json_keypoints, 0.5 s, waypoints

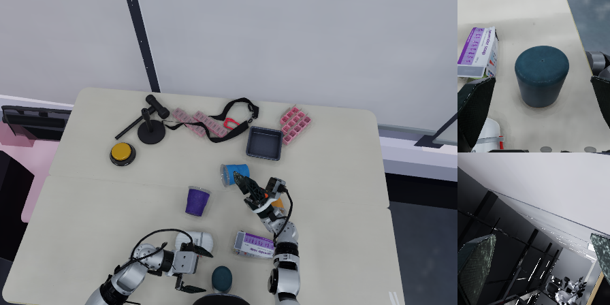R 414 -27 208, 55 60 58, 49 33 -81, 81. L 172 50 138, -11 -85 -51, -99 13 0, 81. Camera 37 5 1104, 45 1 -89, 6 -100 2
{"right": {"points": [347.8, -99.2, 138.9, 389.1, -43.4, 249.0, 438.6, -10.6, 167.7]}, "left": {"points": [185.0, 152.7, 199.1, 121.7, 57.0, 137.9, 221.4, 43.9, 137.7]}}

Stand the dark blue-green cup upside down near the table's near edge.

{"done": true}
